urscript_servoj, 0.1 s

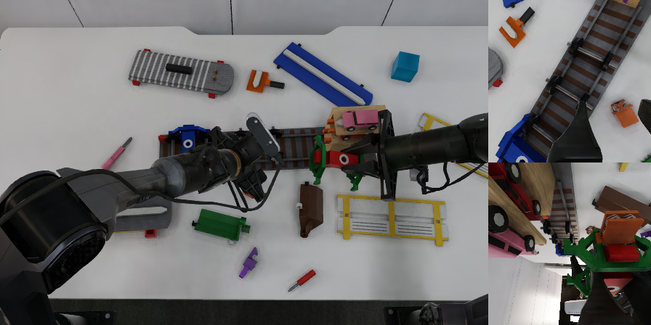R joints -11 100 -47 59 61 42, 295 -195 157, 12 76 -64, -99 9 -8, 26. L joints -46 115 -62 22 11 -7, 325 -7 89, 41 -32 -86, -81 -55 -18, 59. Camera 11 5 845, 38 0 -92, -2 -100 -1
servoj([-0.1968, 1.7487, -0.8260, 1.0225, 1.0713, 0.7357]) # right
rq_move(188) # right
servoj([-0.8029, 2.0020, -1.0787, 0.3777, 0.1992, -0.1206]) # left
rq_move(104) # left

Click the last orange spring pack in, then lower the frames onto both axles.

rq_move(255) # right
servoj([-0.8560, 2.0351, -1.1356, 0.2478, 0.3945, -0.3355]) # left
rq_move(105) # left
